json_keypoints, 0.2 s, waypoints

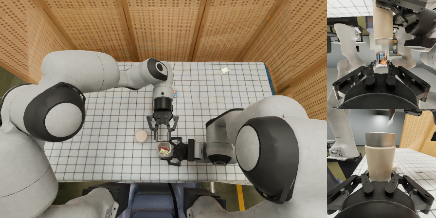R 257 -32 64, 2 97 -26, 100 -2 0, 60. L 290 -30 228, -100 -6 -4, 6 -100 2, 37. Camera 167 -49 854, 36 3 -93, 7 -100 -1
{"right": {"points": [254.9, -148.3, 94.7, 217.5, -31.6, 63.7, 297.2, -33.1, 64.0]}, "left": {"points": [409.8, -23.3, 232.9, 291.6, -58.5, 228.8, 288.4, -1.9, 227.6]}}

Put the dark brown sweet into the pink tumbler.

{"right": {"points": [254.6, -148.1, 94.7, 237.1, -31.7, 63.9, 277.0, -32.5, 64.0]}, "left": {"points": [403.1, -25.5, 232.7, 284.2, -44.5, 230.5, 282.7, -24.5, 230.1]}}
